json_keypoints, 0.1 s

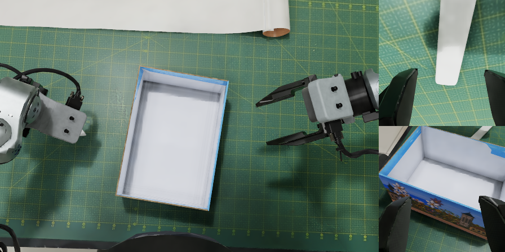R 243 -119 181, -25 86 -45, 96 28 -1, 48. L 267 245 42, 10 17 -98, -94 33 -4, 48. Camera 146 18 791, 14 -5 -99, 4 -100 5
{"right": {"points": [273.0, -221.8, 235.5, 210.2, -128.5, 181.8, 275.4, -109.8, 180.8]}, "left": {"points": [255.6, 225.3, 159.3, 234.7, 256.6, 40.4, 299.4, 234.2, 42.8]}}

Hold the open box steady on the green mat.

{"right": {"points": [273.1, -221.8, 235.6, 209.8, -128.7, 181.9, 275.9, -109.6, 181.0]}, "left": {"points": [257.5, 237.9, 186.8, 238.9, 250.7, 63.4, 310.3, 234.6, 72.9]}}
